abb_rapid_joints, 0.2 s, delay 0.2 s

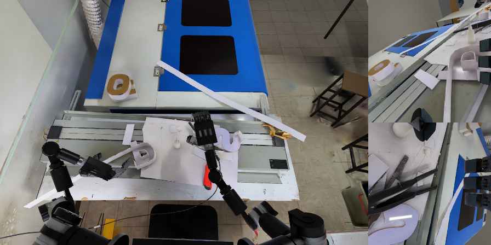R joints 120 -87 -113 -64 78 -25 -78, 573 -43 169, 25 12 -96, -89 42 -18, 84, tips -111 -52 139, -137 -146 138, -113 -167 137, -88 -186 129. L joints -84 -44 -142 93 -97 -136 -27, 416 435 122, 93 -1 -38, -1 -100 1, 114, tips -112 41 144, -161 175 130, -136 196 130, -109 215 122. Camera 34 2 1273, 47 1 -88, 3 -100 1
T_ROB_R: MoveAbsJ [120.2,-86.8,-113.0,-63.7,78.1,-25.2,-77.6], vmax, fine, tool0;
T_ROB_R: g_MoveTo 84.1;
T_ROB_R: Set_thumb [-111.2,-52.3,139.0];
T_ROB_R: Set_index [-137.5,-146.4,137.8];
T_ROB_R: Set_middle [-112.6,-166.8,136.6];
T_ROB_R: Set_ring [-88.0,-186.3,129.2];
T_ROB_L: MoveAbsJ [-84.0,-43.9,-142.3,92.5,-97.5,-136.3,-27.0], vmax, fine, tool0;
T_ROB_L: g_MoveTo 114.0;
T_ROB_L: Set_thumb [-111.5,41.4,144.0];
T_ROB_L: Set_index [-161.4,174.8,129.6];
T_ROB_L: Set_middle [-135.5,196.2,129.7];
T_ROB_L: Set_ring [-109.0,215.2,121.8];

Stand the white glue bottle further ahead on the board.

T_ROB_R: MoveAbsJ [121.3,-85.0,-108.1,-62.2,63.3,-3.2,-63.6], vmax, fine, tool0;
T_ROB_R: g_MoveTo 82.8;
T_ROB_R: Set_thumb [-111.0,-52.7,138.8];
T_ROB_R: Set_index [-137.5,-146.5,137.8];
T_ROB_R: Set_middle [-112.7,-166.9,136.6];
T_ROB_R: Set_ring [-87.9,-186.2,129.2];
T_ROB_L: Set_thumb [-111.5,41.3,144.1];
T_ROB_L: Set_index [-160.7,174.0,130.0];
T_ROB_L: Set_middle [-135.4,196.1,129.7];
T_ROB_L: Set_ring [-108.8,214.9,121.9];
